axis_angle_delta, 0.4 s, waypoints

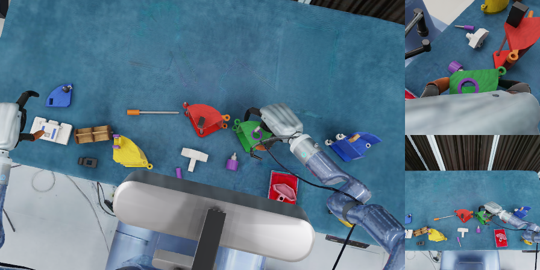R 429 -97 134, -37 52 -77, 81 58 0, 72, tips 0 87 128, -8 148 137, -13 79 74, -29 85 66, -47 88 59. L 332 441 225, 46 -38 -80, 89 23 40, 83, tips 1 83 131, 13 157 135, 23 76 91, 36 81 76, 55 87 71. Camera 216 -5 1103, 18 4 -98, 23 -97 0

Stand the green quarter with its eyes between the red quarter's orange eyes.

right position: 0.0 1.0 -0.4; rotation: 0.46 0.86 -0.22 0.1; gripper: 2.8; thumb: 0.0 0.0 0.0; index: 0.0 -0.1 0.0
left rotation: -0.66 -0.06 0.75 0.3; gripper: 9.0; thumb: 0.0 0.1 -0.1; index: 0.0 0.0 0.0
